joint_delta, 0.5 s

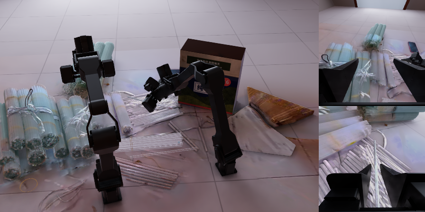R joints 15 118 68 3 -22 -28, 471 -27 31, 52 53 -67, 76 -64 8, 21. L joints 1 68 75 -43 0 1, 351 224 297, 80 1 -60, 1 -100 0, 86. Camera -703 251 945, 75 -22 -62, -28 -96 0

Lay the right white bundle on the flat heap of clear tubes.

R579458634273607716523 L522354422332506503484
